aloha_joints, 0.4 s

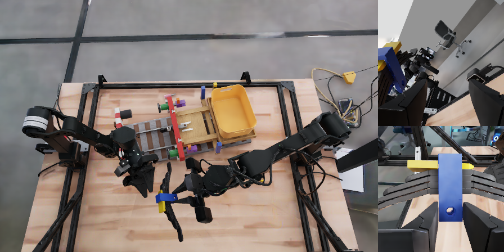R joints 22 101 79 -6 8 12, -184 36 242, -21 87 -45, 98 18 -12, 22. L joints 0 96 26 68 66 56, -155 133 185, -91 -41 0, -23 51 -83, 39. Camera -315 -10 1017, 43 1 -90, -1 -100 -1
[-0.001, 1.675, 0.458, 1.193, 1.159, 0.976, 0.49, 0.392, 1.758, 1.374, -0.103, 0.145, 0.218, 0.27]

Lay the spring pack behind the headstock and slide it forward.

[-0.001, 1.675, 0.458, 1.193, 1.159, 0.976, 0.50, 0.335, 1.563, 1.216, 0.030, 0.069, -0.051, 0.00]
